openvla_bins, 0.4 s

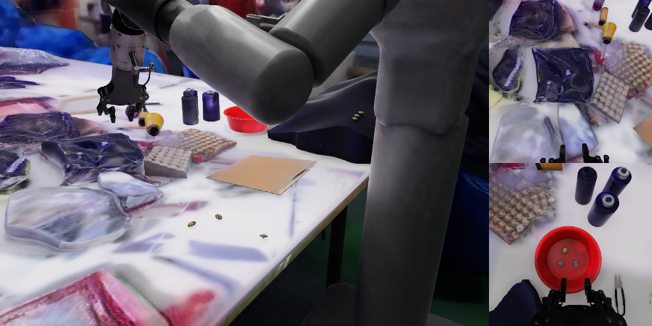R 61 -248 1356, -51 78 36, -1 -42 91, 27. L -240 -96 874, -27 60 75, 90 -13 43, 27. Camera 442, 0 -92 -39

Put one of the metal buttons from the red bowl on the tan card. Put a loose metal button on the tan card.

95 158 126 130 113 50 94 167 141 108 70 182 118 94
